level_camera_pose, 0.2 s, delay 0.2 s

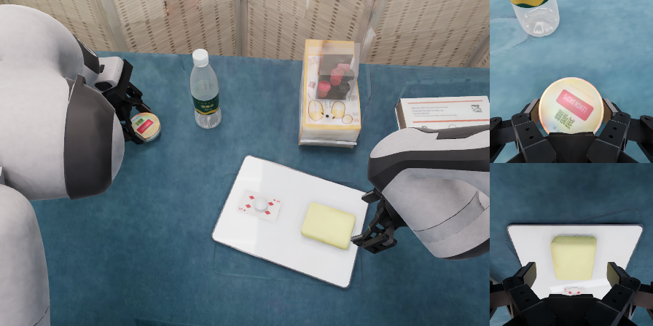R 224 749 315, -39 91 14, -35 0 -94, 85. L -238 806 575, 50 87 -3, -7 1 -100, 71. Camera 832, 0 86 51, 100 0 0
R556687329461591514465500406085 L441701394550587497493501400071

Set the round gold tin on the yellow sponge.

R560682329461591514466500406085 L444692388550587496493500400031
